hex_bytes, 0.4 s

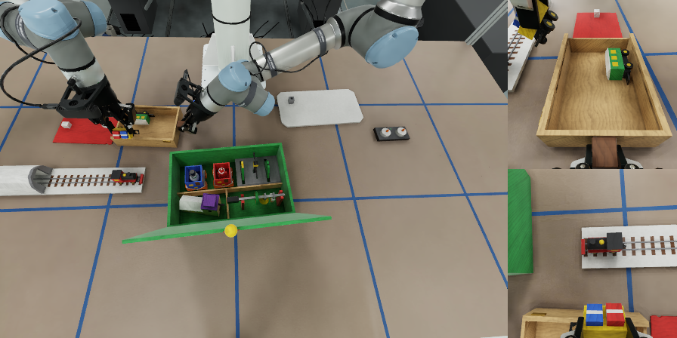R -372 583 388, 1 99 -16, -100 1 -1, 48. L -219 670 471, -64 76 1, 2 0 100, 27. Camera 707, 4 91 42, 100 -5 0

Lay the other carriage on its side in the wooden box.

72C75A804804648801E6C800800800800800800FFF
